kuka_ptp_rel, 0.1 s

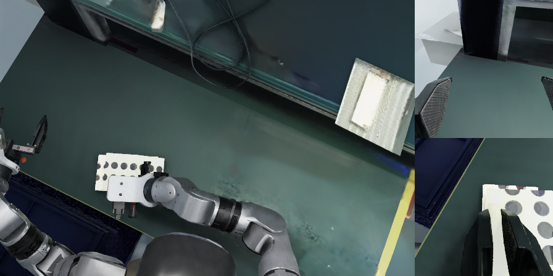R joints -57 3 63 0 21 50 21, 157 203 60, -5 78 -62, 98 17 13, 9. L joints -3 34 68 -21 -10 55 -59, 238 392 182, 96 5 -26, 6 -100 1, 82. Camera 101 -6 959, 22 5 -97, 24 -97 0

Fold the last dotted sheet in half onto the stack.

R: PTP_REL {A1 0.26, A2 1.06, A3 0.70, A4 2.56, A5 -0.55, A6 -1.82, A7 -0.07}
R: GRIP(0.0)
